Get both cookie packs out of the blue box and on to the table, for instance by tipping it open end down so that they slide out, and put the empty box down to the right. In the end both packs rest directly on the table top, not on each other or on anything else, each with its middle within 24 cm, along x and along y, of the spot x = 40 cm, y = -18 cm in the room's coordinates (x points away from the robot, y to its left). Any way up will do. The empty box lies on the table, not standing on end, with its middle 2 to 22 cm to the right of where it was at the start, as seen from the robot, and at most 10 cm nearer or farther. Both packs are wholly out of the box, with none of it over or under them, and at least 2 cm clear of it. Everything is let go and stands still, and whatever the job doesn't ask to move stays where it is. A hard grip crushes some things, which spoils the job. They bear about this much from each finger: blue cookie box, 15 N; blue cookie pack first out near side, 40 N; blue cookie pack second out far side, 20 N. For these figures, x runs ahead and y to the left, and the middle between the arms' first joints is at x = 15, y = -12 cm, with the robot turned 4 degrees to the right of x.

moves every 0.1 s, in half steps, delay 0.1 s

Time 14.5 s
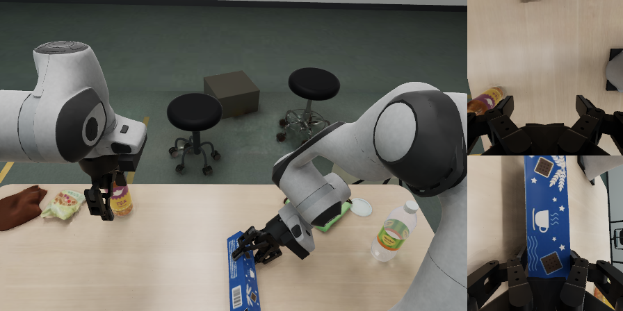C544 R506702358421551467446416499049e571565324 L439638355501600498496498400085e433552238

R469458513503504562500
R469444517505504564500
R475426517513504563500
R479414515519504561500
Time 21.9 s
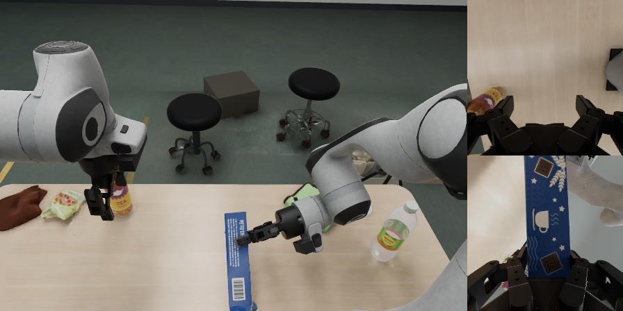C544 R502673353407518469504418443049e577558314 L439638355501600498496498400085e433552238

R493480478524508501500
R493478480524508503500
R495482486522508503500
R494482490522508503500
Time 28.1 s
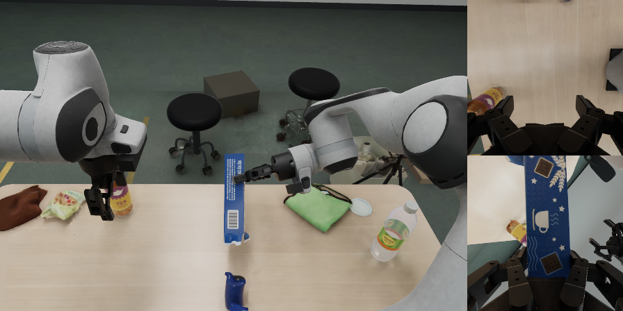C544 R501665398405519477500423436049e581570327 L439638355501600498496498400085e433552238

R502514508496492498500
R504512508496492498500
R504512508496492498500
R502510510496494500500
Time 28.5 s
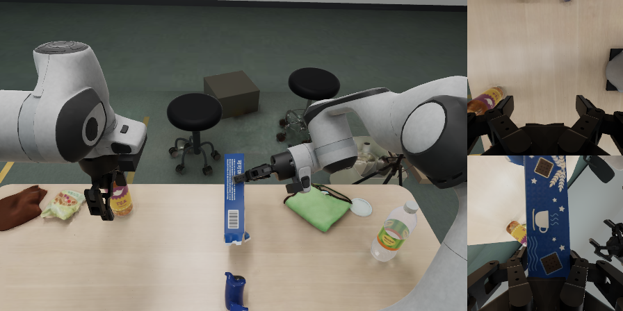C544 R501665398405519475501422437049e581572329 L439638355501600498496498400085e433552238

R500508508
R500506504
hold
Re492494498
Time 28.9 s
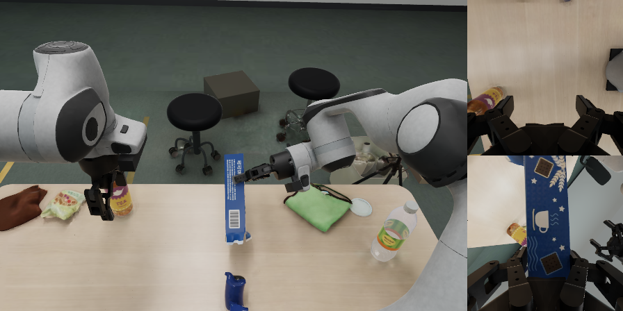C544 R501667399405518473502422438049e582573330 L439638355501600498496498400085e433552238

R502494498e490490496
R500494498
R498492500
R498492498
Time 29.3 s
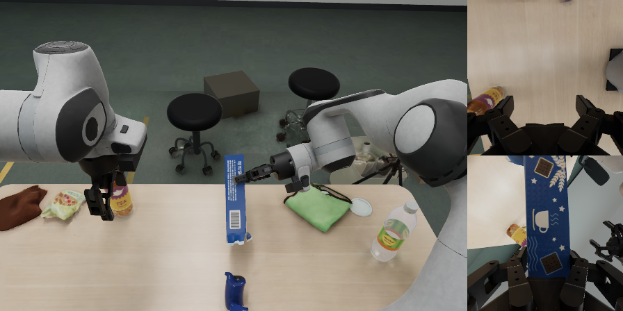C544 R501667399406518472503421438049e581574331 L439638355501600498496498400085e433552238

R500492498
R500492498
R500494498
R500496496
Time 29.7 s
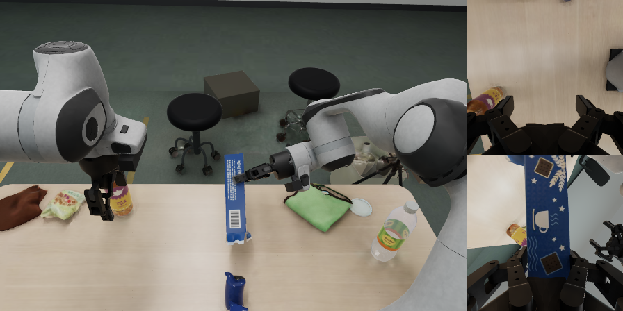C544 R501667399406519472503422438049e581573331 L439638355501600498496498400085e433552238

R498498496
R498500496
R498500496
R498502496
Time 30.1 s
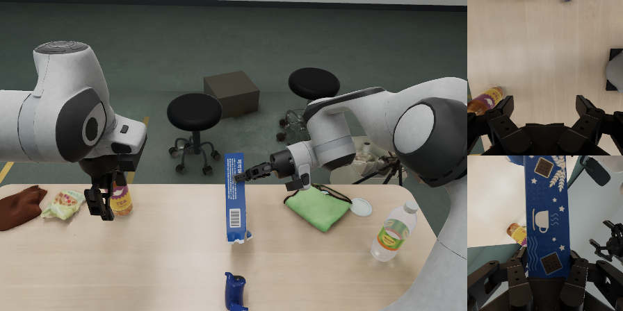C544 R501666399406519473502422438049e580573330 L439638355501600498496498400085e433552238

hold
hold
hold
hold
